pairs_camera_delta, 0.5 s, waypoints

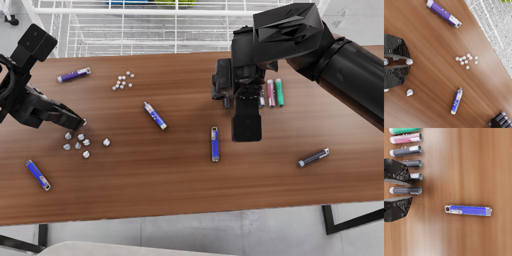R 76 -69 921, -6 18 98, -100 1 -6, 19. L -235 -16 883, 42 21 88, 72 51 -47, 11. Camera 901, 5 -34 -94

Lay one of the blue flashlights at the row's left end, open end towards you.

R: position x=+1 y=-4 z=-12 rotation rx=+0.2 ry=+0.3 rz=+0.0 grip=-1 | L: position x=+0 y=+0 z=+1 rotation rx=+0.0 ry=-0.1 rz=+0.1 grip=+4
